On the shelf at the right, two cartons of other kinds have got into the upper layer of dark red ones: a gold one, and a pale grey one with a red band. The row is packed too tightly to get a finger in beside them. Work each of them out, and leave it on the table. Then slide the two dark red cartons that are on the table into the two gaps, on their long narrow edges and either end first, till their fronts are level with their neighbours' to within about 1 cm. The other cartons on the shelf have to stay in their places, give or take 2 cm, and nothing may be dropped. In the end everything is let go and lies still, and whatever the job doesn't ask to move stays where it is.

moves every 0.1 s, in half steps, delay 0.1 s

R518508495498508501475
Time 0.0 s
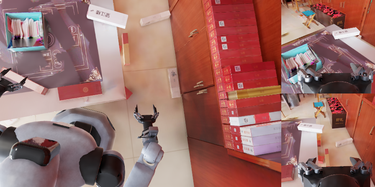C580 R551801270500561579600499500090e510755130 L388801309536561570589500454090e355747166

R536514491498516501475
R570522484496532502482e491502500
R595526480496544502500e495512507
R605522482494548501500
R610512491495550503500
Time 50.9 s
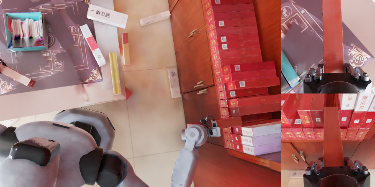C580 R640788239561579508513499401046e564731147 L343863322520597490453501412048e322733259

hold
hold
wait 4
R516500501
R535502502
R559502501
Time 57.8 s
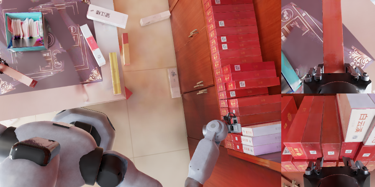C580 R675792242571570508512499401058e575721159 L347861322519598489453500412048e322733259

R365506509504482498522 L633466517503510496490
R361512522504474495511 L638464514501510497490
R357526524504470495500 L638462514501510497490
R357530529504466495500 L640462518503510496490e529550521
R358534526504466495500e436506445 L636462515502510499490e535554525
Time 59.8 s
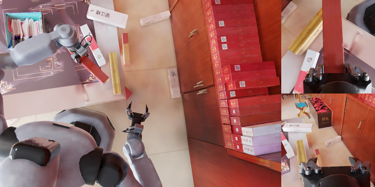C580 R542814274516560579599496484085e561724142 L466829332517597484431500428047e374751300

R400496567490448498500 Le497472515
R408494570489450497500 Le496462518
R411494571490450498500e542546591 L495500507
R413494572492450497500e521574579
R417492574492452497500
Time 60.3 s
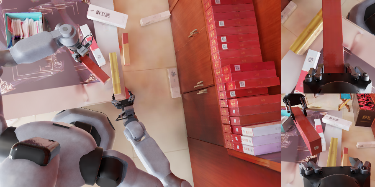C580 R515814290480568571595496531085e577732167 L466828333517597485431500428047e374747303

R416490577492452497500 Le497460520
R413494581493452499500 Le496454522
R412498582491452500500e522530673 L494500505
R419522582493470499500e522504673
R427548581495482496500e497514655
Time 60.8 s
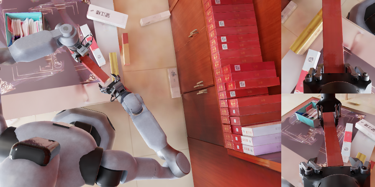C580 R492814308454573551574500567085e577752194 L466828333517597485431500428047e374742305

R437558562499490498500 Le499464516
R454558546 Le499460516
R469552532 L494500505
R473540525e486508543
R488522515e498494530
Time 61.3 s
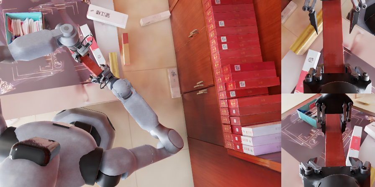C580 R479827321452574547569500572085e573758217 L466828333517597485431500428047e374739307

R497508504 Le501482506
Le501484506
L497498504
hold
hold
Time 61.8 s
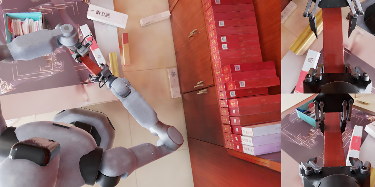C580 R478829322452574547569499572085e573757220 L466829333517597484431500428047e374737307

hold
hold
hold
hold
R500500500500500500460
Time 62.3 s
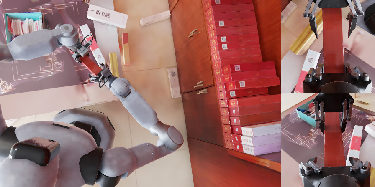C580 R478829322452574547569499572085e573757220 L466828333517597484431500428047e374737307

R500500500500500500460
R500500500500500500460
R500500500500500500476
R497498499498500501485
R497498499500500500485
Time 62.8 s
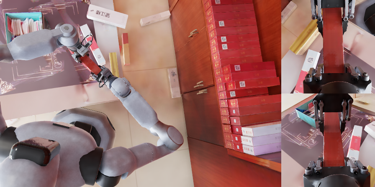C580 R478829322452574547570499572047e573757220 L466829333517597484431500428047e374737307

R497500499500500500486
hold
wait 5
L500500500500502500540
L500500500500502500540
L499502498500500500531
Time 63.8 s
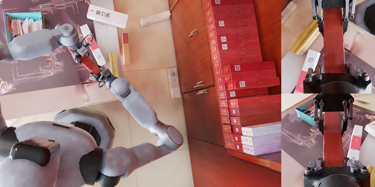C580 R478829322452574547570500572046e573758220 L466828333517597484431501428065e374737308

R502496504 L498504496501500502512
R502496504 L498504496
R502498504 L500502496
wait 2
L495486503
L489470510
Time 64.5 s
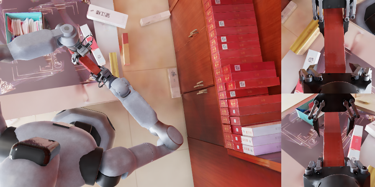C580 R478829322452574547569500572046e573757220 L466828333516597485431500428086e373736308

R516498487 L478436523
R531496473e530456484 L468412530
R561492448499506498490e546434454 L439412522e443434494
R580488432499510498490 L416424507e420434480
R595482435500524500490 L400444498
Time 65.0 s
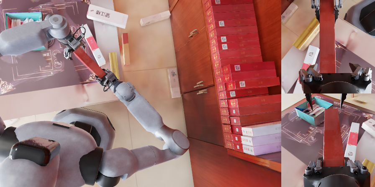C580 R487827316454574549572499570046e579749213 L456812336517597484431500428086e365727307

R600474446500538500490 L407452490
R597468457500544500490 L432466490
R589468463498546501490 L455474496
R588468466498548501490 L482486496e483466493
R589468468499548498490 L496494500e496462502
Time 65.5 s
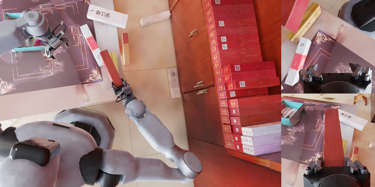C580 R513820305475574562593500538046e585731193 L438803335516597485431500428086e350719300

R589470468499546498490 L496498502
R589470468500546500490
R594470468500548500490
R592470468499548498490 Le502476504
R590468469499546498490 Le503472505
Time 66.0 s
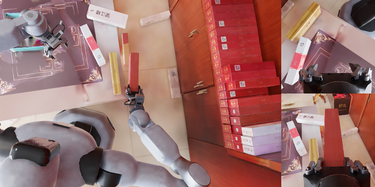C580 R539812298505574567600500493047e587716184 L438802335517597485431500428086e349715300

R590468469500546500490
R594468469499548498490
R596466473499548498490
R594466474502548499490 Le505474504
R597464475501548497490 Le505470504
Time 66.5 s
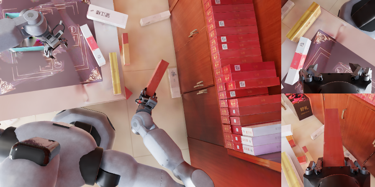C580 R563804290533575557587500450047e586707181 L438802335516597485431500428086e350712300

R596466473499548498490
R600464476501548497490
R603464474501548497490
R603464474501548497490
R606464475501550497490 Le505476504
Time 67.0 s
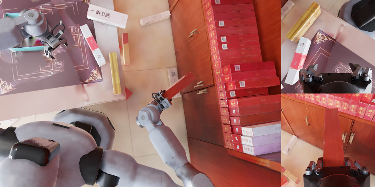C580 R587797282555575537556500417047e586705180 L437802335516598485431500428086e350709301

R604466475501550497490 Le506474504
R606468479501546497490
R611470479501544497490
R612480490501532497490
R608490500500518500490
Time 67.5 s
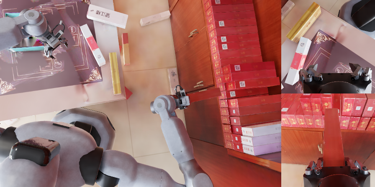C580 R613789276566574512519499402047e586708181 L437802335516598485431500428086e351706301

R587498503500508500490
R568500501 Le505480502
R533502499 Le505482502
R515500494
R504500495
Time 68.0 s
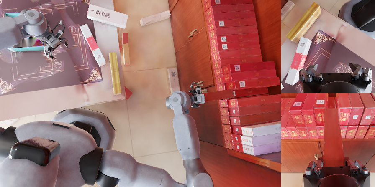C580 R628789277566574509514500401047e586709182 L438802335516597485431501428086e351704301

R504500495
R504500495
R504500495
R505500497
hold
hold
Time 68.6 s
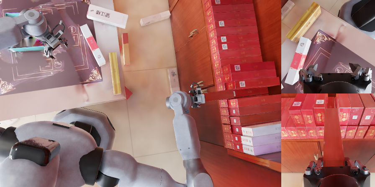C580 R628789276566574509514500401047e586709182 L437802335516598485431500428086e351704301

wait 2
R511500499
R522500495
R527500495
R523500497
R517500502
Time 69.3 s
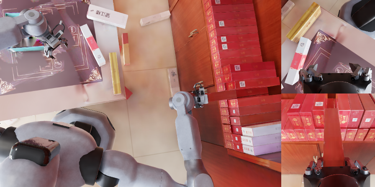C580 R633789276566574509514500401047e586708181 L437802335516597485431500428086e351704301

R515500503
R509500504
hold
hold
R497500504
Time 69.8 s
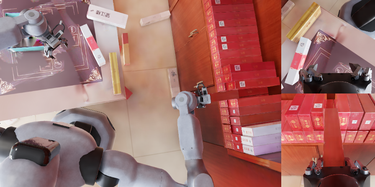C580 R635789276566574509513499401047e586708181 L437802335516597485431500428086e351704301

hold
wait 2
R521500505500502500490
R540502508
R564500510500506500490
R575500511499508498490
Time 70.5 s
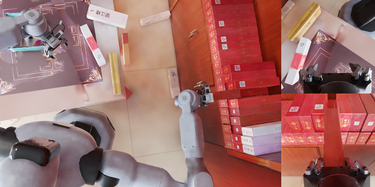C580 R640789278566575508513499401047e587710183 L437802335516597485431500428086e351704301

R582500510
R581500505
R584498502
R582500503
R578502503
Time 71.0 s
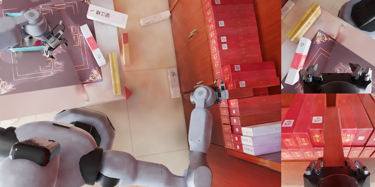C580 R659789281567574507511499401047e587717188 L437802335516597485431500428086e351704301

R576502504
R564504503
R550504501e498532523
R527504500e497522513
R510502497
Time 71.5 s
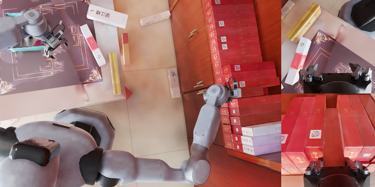C580 R674790282567574506510499401047e587724194 L437802335516597485431500428086e351704301

hold
hold
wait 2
R499502498500500500516
R499502498500500500516
R499500498500500500513
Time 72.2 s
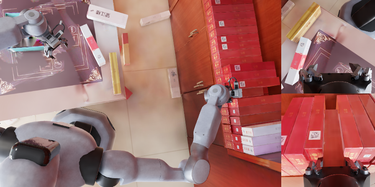C580 R675790282567574506510500400054e587725195 L437802335516597485431500428086e351704301

hold
hold
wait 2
R483502498
R464504496
R430506495498498496500
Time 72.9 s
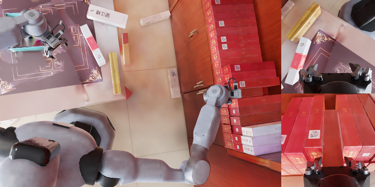C580 R673790282567574506509500400062e587723193 L437802335516597485431501428086e351704301

R406510492500498496500
R389514494500496496500
R390512492497496495500
R412510496
R440508497
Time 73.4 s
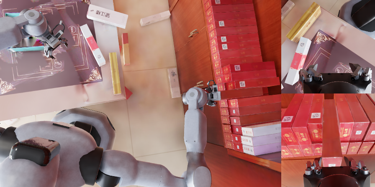C580 R651792279570571506509500400062e587717186 L437802335516597485431501428086e351704301

R474502498
R491502500
hold
hold
R499500498502500499460
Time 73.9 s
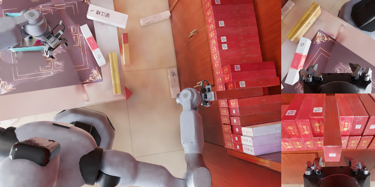C580 R645793279570571507510499401062e587716186 L437802335516597485431501428086e351704301

R500500500502500499460
R500502500500500500471
R498502501500500500490
hold
hold
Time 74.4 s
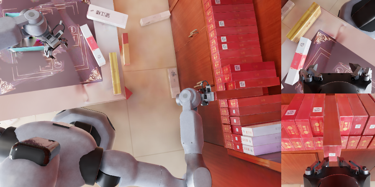C580 R645793279570571507510499401022e587715185 L437802335516597485431501428086e351704301

hold
hold
R513500503
R526500502
R547500503
R557498506
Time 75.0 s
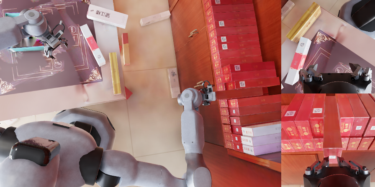C580 R648793279570571507511499401022e587716186 L437802335516597485431501428086e351704301

R579496504
R592496504
R596496502
R591496502
R568498501
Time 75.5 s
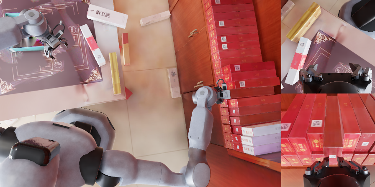C580 R667793282570571508512499401022e587722190 L437802335516597485431501428086e351704301

R546498499
R522498500
R508498498e497512504
R504498498e498510501
hold
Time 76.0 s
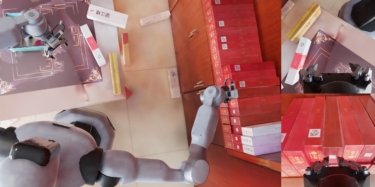C580 R675793282570571507511500401022e587725194 L437802335516597485431501428086e351704301

hold
hold
R483496498500500500540
R465490493500500500540
R429478494500498500531
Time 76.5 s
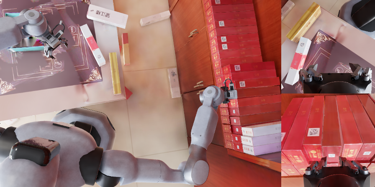C580 R673793281570571507510500400043e587724192 L437802335516597485431501428086e351704301

R402470490500498500512
R387468495
R386468493
R412476496
R440484497
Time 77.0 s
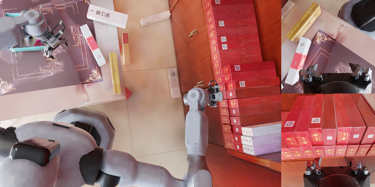C580 R650785278570571507510500400064e587714184 L437802335516597485431501428086e351704301

R470494498
R489498501
hold
hold
hold
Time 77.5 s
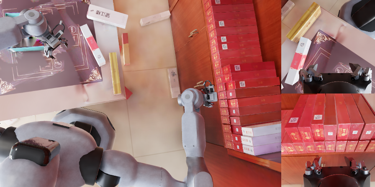C580 R644784278570571508511500401064e587712183 L437802335516597485431501428086e351704301

hold
hold
hold
hold
hold
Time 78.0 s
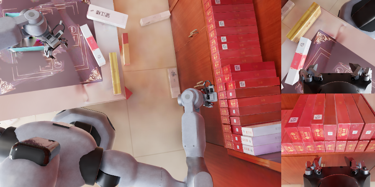C580 R644784278570571507511500401064e587712183 L437802335516597485431501428086e351704301

hold
hold
hold
hold
hold
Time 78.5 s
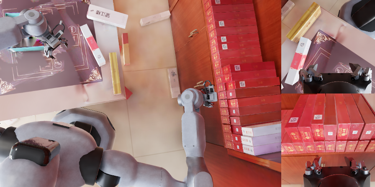C580 R644784278570571507511500401064e587712183 L437802335516597485431501428086e351704301

done
